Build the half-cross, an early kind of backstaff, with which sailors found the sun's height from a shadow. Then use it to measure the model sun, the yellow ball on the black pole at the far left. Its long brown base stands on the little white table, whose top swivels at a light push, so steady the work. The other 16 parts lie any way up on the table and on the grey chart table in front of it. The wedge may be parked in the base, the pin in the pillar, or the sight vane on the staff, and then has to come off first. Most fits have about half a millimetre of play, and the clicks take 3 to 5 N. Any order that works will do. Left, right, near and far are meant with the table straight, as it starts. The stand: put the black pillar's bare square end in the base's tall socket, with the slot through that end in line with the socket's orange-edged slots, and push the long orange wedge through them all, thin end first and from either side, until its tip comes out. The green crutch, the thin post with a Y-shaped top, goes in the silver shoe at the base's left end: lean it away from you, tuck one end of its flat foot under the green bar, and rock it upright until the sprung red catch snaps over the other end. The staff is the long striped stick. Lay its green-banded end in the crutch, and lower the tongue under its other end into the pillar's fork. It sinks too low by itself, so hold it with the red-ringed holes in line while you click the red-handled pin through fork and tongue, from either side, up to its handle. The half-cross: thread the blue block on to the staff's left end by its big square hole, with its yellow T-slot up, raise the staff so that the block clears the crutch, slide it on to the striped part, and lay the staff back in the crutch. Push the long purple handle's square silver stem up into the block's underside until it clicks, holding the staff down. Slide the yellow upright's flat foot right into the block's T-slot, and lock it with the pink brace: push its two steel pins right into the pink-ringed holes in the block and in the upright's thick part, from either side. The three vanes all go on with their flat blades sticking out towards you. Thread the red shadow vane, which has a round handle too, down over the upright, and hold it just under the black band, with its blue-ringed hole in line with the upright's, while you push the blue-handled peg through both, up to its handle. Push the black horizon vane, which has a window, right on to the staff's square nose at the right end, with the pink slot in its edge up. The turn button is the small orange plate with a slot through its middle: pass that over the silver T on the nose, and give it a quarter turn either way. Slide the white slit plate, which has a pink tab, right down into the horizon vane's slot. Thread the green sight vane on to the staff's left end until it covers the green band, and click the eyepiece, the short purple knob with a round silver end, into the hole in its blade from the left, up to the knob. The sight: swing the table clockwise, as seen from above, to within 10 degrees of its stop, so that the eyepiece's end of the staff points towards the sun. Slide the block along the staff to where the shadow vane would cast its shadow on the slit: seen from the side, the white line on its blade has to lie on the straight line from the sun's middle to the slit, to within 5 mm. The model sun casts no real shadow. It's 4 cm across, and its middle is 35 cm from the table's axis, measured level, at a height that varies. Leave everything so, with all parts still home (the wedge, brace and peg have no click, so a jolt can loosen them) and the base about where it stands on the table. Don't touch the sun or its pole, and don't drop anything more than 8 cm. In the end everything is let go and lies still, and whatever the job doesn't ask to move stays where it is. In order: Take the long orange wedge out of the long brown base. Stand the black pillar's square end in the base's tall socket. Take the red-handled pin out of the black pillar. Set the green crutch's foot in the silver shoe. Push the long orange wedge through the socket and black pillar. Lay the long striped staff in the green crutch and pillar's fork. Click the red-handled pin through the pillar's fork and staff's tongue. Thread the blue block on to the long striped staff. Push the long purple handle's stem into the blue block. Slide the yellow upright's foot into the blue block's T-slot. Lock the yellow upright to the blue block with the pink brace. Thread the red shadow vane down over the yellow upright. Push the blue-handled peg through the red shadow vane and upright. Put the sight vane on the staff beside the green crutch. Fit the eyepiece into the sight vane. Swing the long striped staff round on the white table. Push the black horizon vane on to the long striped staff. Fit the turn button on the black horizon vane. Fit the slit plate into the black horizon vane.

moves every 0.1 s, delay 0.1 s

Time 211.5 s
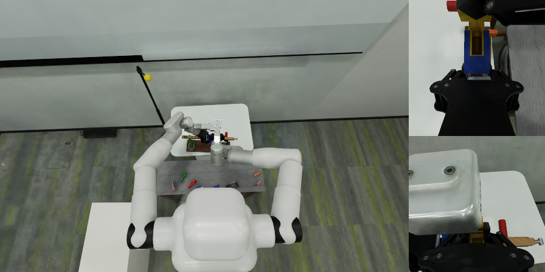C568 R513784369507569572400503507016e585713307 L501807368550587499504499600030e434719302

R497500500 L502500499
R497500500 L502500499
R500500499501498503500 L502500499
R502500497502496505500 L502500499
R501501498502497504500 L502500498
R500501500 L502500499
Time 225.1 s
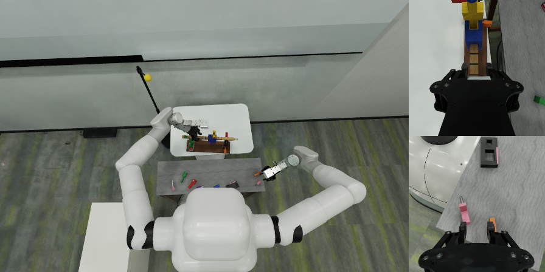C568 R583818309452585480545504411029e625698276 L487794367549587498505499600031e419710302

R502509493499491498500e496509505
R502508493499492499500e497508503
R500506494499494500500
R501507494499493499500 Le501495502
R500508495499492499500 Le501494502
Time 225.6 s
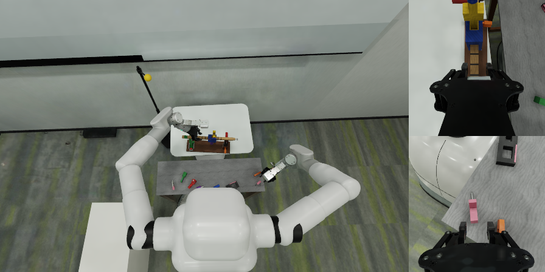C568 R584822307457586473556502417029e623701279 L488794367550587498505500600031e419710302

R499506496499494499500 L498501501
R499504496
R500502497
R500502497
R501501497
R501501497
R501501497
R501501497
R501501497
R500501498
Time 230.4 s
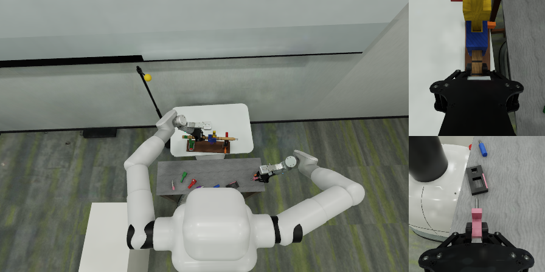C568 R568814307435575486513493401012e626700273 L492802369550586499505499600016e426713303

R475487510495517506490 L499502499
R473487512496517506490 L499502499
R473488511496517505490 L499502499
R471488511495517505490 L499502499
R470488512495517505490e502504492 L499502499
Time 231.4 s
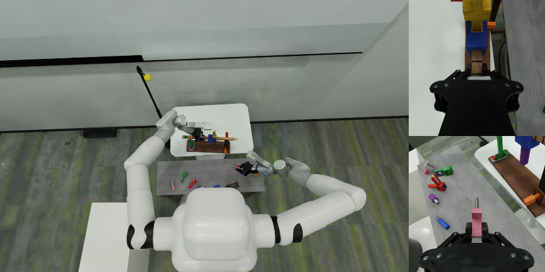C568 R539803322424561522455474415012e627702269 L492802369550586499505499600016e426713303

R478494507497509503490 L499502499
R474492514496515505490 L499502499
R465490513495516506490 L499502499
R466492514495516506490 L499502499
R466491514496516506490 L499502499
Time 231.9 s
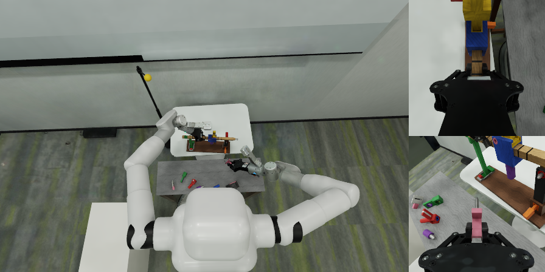C568 R526799329427558536437464431012e624706273 L492802369550586499505499600016e426713303

R468492514496516506490 L499502499
R468492514495516507490 L499502499
R470493515495517506490e487523509 L499502499
R472493514495516506490e486524508 L499502499
R473494513495516507490 L499502499
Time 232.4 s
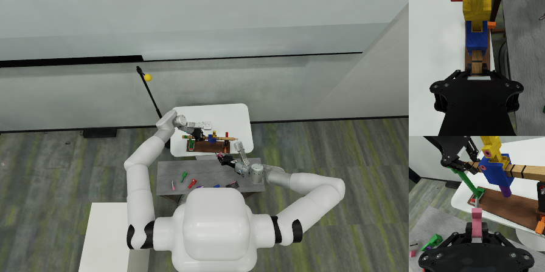C568 R513796338436555554423453457012e618715278 L492802369550586499505499600016e426713303

R477496514495517506490 L499502499
R478495514495517506490 L499502499
R481496514496516507490 L499502499
R483496514496516507490 L499502499
R489499514495517505490 L499502499
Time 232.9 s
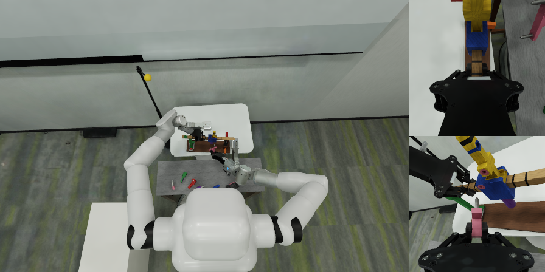C568 R505794346450554568420442487012e610725283 L492802369550586499505499600016e426713303

R492498513496516505490 L499502499
R494499509497510504490 L499502499
R497500507498505502490 L499502499
R500500508 L499502499
R501499509 L499502499
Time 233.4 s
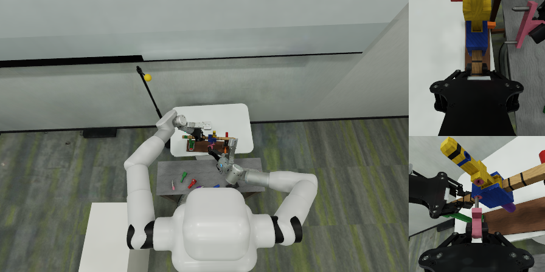C568 R503794350458555572422438502012e604730285 L492802369550586499505499600016e426713303

R500499509500502501490 L499502499
R500497510e497504499 L499502499
R500497510500502501490 L499502499
R501500506 L499502499
R500501502 L499502499
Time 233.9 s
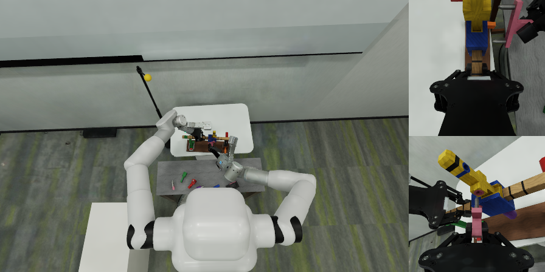C568 R503794354460555573422437504012e603731285 L492802369550586499505499600016e426713303

L499502499
L499502499
L499502499
L499502499
L499502499
L499502499
L499502499
R501501502500499500504 L499502499
R502502503500498500500 L499502499
R502500505 L499502499
R502499506 L499502499
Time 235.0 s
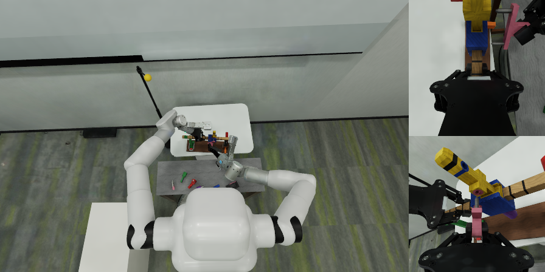C568 R503795355458556572422437504012e603731285 L492802369550586499505499600016e426713303

R501498506 L499502499
R500498505 L499502499
R499498505 L499502499
R499497505 L499502499
R500498507 L499502499
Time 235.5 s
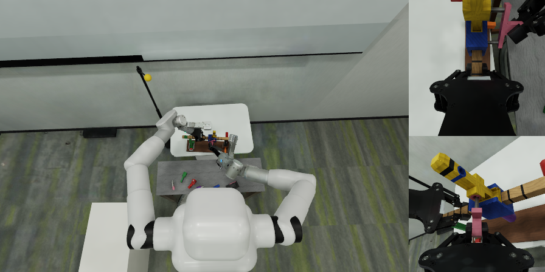C568 R503795356459556572422437504012e603731285 L492802369550586499505499600016e426713303

R500498509 L499502499
R501499508 L499502499
R502499509 L499502498
R500500500 L500502497
R500500500500500500500 L501502496
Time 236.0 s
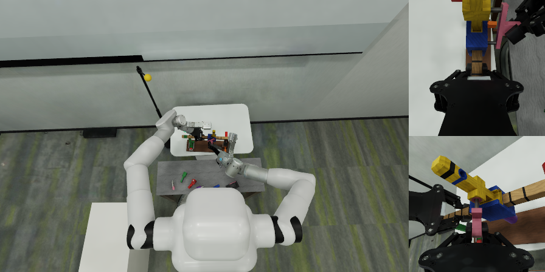C568 R503794358458555572422437503012e603731286 L492802369550586499504498600016e426713303

L500502497
L500502498
L500502498
L500502498
R501500499 L500502498
R501500498501501500500 L500502498
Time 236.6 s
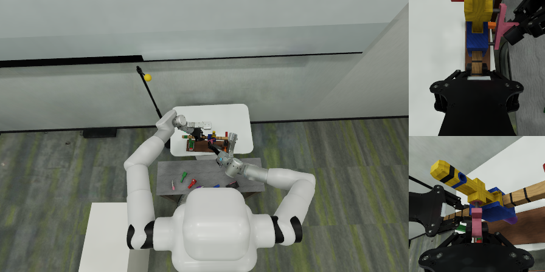C568 R502795358458555572423437503012e603731286 L492802369550586499505498600016e426713303

R501498500 L500502498
R501498501 L499501498
R501499502501500502500 L499501498
R503500502 L499502498
R502501502 L499502498
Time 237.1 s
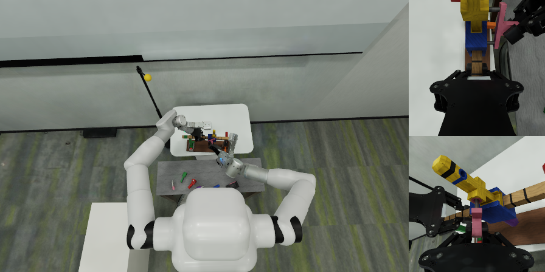C568 R503795358457554573424436503012e603731286 L492802369550586499505498600016e426713303

R501502503500500498500 L499501498
R499501503500500497500 L499501498
R498500502500500496500 L500502498
R498499501500500499500 L499502499
R498498501500500502500 L499501499
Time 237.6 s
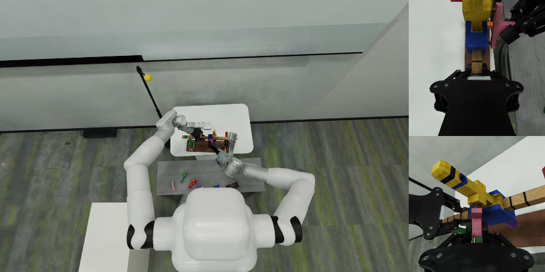C568 R503795359459555573422438503012e602731286 L492802369550586499505498600016e426713303

R500498501500500503500 L499501498
R502497501500501503500 L500502498
R502498501501501501500 L499502499
R502499502501500499500 L499501499
R501499504 L499502499
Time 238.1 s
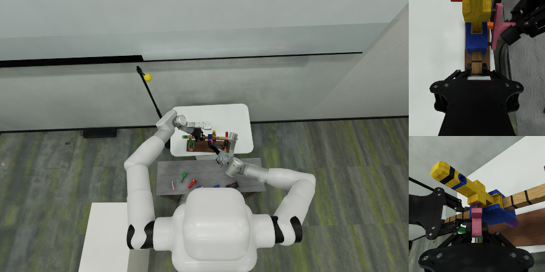C568 R503794359457554572423436503012e603731286 L492802369550586499505498600016e426713303

R501498506 L499502499
R501498507 L499501498
R500498507 L499501498
R499498505 L499502499
R499498504 L499502499
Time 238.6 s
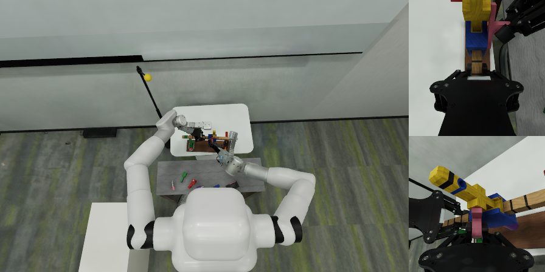C568 R503795361458555572423437503012e602730286 L492802369550586499504498600016e426713303

R500498503 L499501498
R500498503 L499501498
R500498503 L500502498
R500498503 L500502498
R500498503 L500501498
R500498502 L500501497
R500499501 L500501499
R501499500500500500500 L500500500500500500490
R501499500500500500514
R500499500500500500514
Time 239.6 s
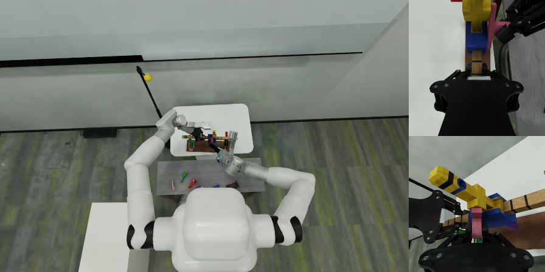C568 R503795361458555572423437503014e602730286 L492802369550586499505498600016e426713303

R500499500500500500511
hold
hold
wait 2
L500500500500500500515
L500500500500500500515
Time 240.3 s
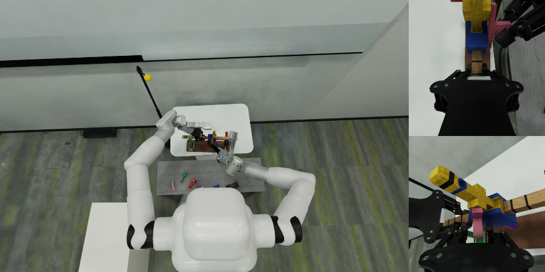C568 R503795361457555572423437503025e602730286 L492802369550586499504498600017e426713303

L500500500500500500513
L500498501
L500498501
L500498502
L500498502
R505494492 L493485502
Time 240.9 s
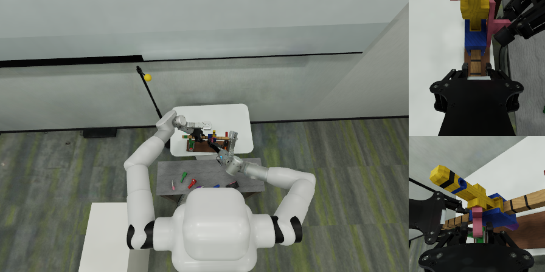C568 R503794361458555572423437503025e603730286 L492803369550587499504499600030e424713303

R511487482 L487472502
R510490484 L489474504
R516492484 L493478500502496497500
R524490481 L491478496502491494500
R524492483 L490479497503491494500
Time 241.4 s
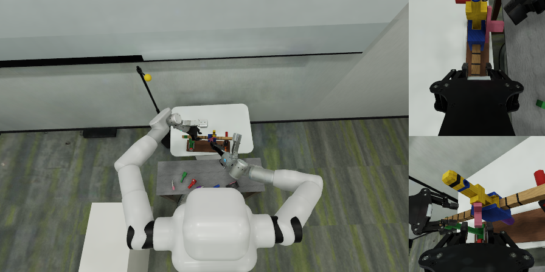C568 R510788353457554572423436502025e610725282 L485793368553585504497497600030e414709299

R527495487 L493486485503490493506
R532495489 L493492472503488491506
R526499492 L494498476501492494500
R519500494 L498500474501494495500
R515499494 L497500471503491493500
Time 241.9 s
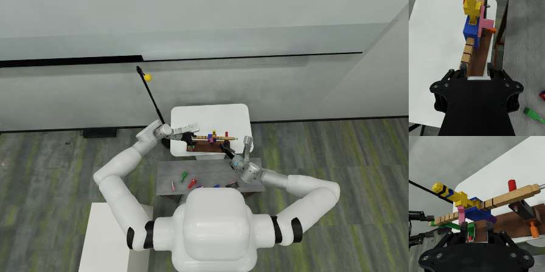C568 R521785350457554572423436502025e619718274 L481789360559578518479493598035e396710286

R517500495 L493505465502490494500
R510501497 L497506464501491494500
R503502498 L498506464502492493500
R499502498 L497508463502492494500
R499502498 L497510463501492494500
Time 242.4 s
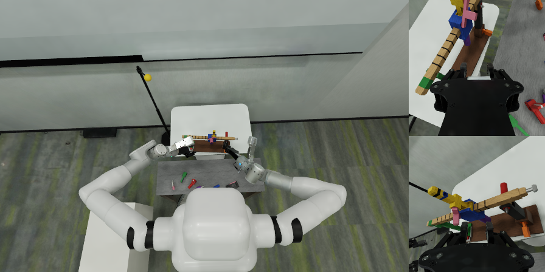C568 R526784349458555572423437503025e622716272 L477793343562571533461492592035e385712270

L498512463501492494500
L496515463500492495500
L499509475499496497500
L499509476500496497500e496504483
L498510474503493495500e495505479
